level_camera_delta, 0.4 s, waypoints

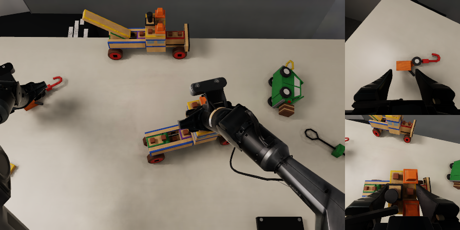R 88 688 332, -16 85 51, 97 4 25, 63. L -445 795 432, -26 88 39, 84 1 54, 58. Camera 865, 1 90 43, 100 -1 0

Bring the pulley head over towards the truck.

R504506496498500499488 L500500500500500500501
